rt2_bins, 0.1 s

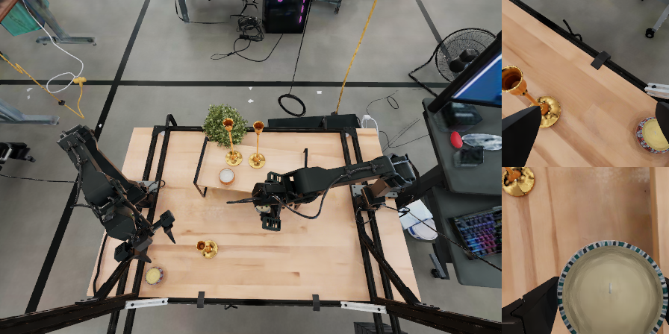R -59 -30 197, 4 40 -91, 99 -11 0, 63. L -207 285 211, -53 -45 -72, -65 76 0, 79. Camera -252 7 928, 42 1 -91, 2 -100 0

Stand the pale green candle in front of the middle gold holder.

0 138 132 131 128 128 120 186 128 128 128 128 128 128 0
